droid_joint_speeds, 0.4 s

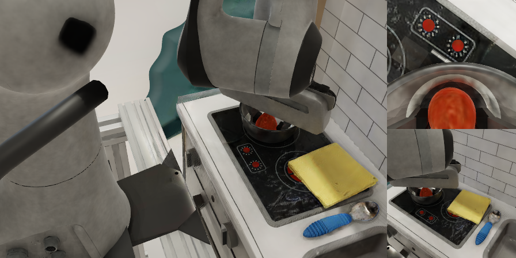R joints 21 35 -10 -151 -41 191 -117, 357 122 25, 6 4 -100, -57 82 0, 39. Camera 49 -328 521, 24 68 -70, 94 -33 0

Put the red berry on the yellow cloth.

[-0.53, -0.49, 0.43, -0.20, -0.12, -0.35, -0.05, 0.61]
